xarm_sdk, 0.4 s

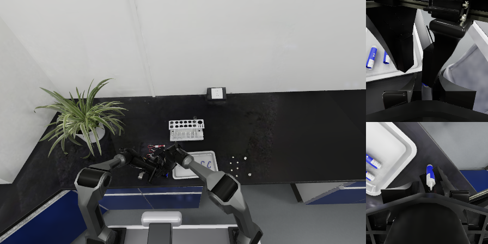R 302 57 87, 6 27 -96, -74 66 14, 24. L 289 67 53, -19 -76 -62, -98 19 7, 12. Camera -56 -58 921, 63 2 -77, 0 -100 -3
right.set_servo_cartesian([301.6, 57.2, 87.2, 171.7, 13.9, -133.5])
right.set_gripper_position(241)
left.set_servo_cartesian([289.5, 67.1, 53.3, 173.4, -51.6, -95.8])
left.set_gripper_position(120)

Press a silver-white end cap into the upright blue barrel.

right.set_servo_cartesian([293.0, 40.3, 123.0, 171.6, 16.8, -133.8])
right.set_gripper_position(289)
left.set_servo_cartesian([295.4, 72.4, 42.4, 174.3, -49.3, -95.1])
left.set_gripper_position(0)
